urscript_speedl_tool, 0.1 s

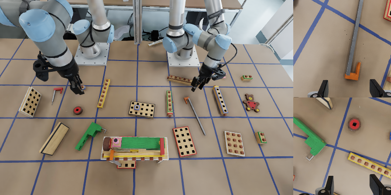R -281 536 354, 0 100 0, -36 0 93, 59. L 347 709 476, -14 94 -31, -86 -27 -43, 66. Camera 809, 4 87 50, 100 -4 0

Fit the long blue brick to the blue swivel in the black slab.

speedl(in_tool([0.000, 0.000, 0.000, 0.00, 0.00, 0.00]), a=5) # right
rq_move(85) # right
speedl(in_tool([0.007, -0.050, -0.014, -0.01, 0.07, 0.14]), a=5) # left
rq_move(63) # left
